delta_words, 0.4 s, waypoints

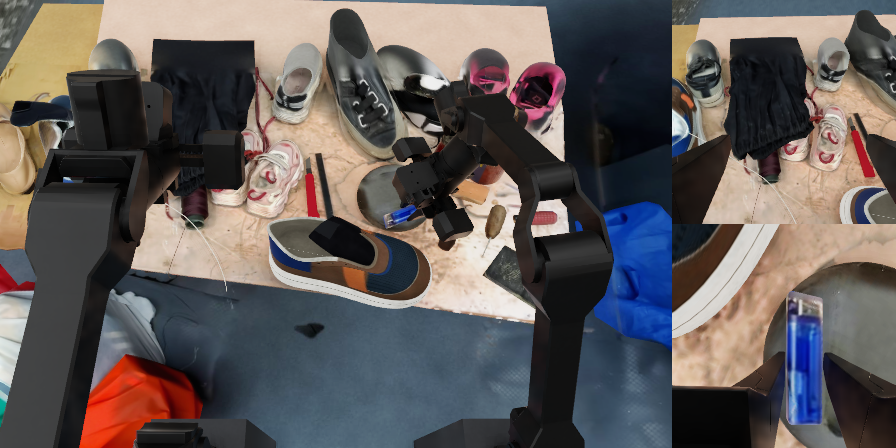R 141 777 417, -39 91 -12, -38 -4 92, 23. L -186 514 366, 0 64 77, 100 2 -1, 85. Camera 803, 2 89 45, 100 -2 0

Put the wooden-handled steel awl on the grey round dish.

R away 2 tipaway 0 open 8 L right 0
